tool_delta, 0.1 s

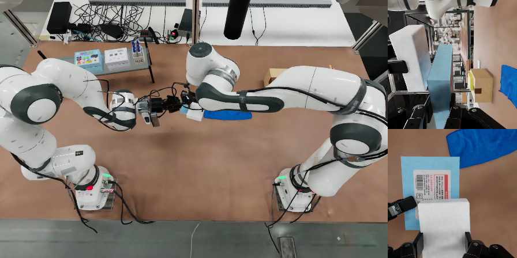R 28 835 472, -1 100 -1, 95 0 -31, 59. L -23 893 532, 100 0 8, 0 100 2, 27. Camera 1159, 2 91 40, 100 -2 0

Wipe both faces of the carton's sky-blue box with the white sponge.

R501498514499502500461 L496501499500500497474
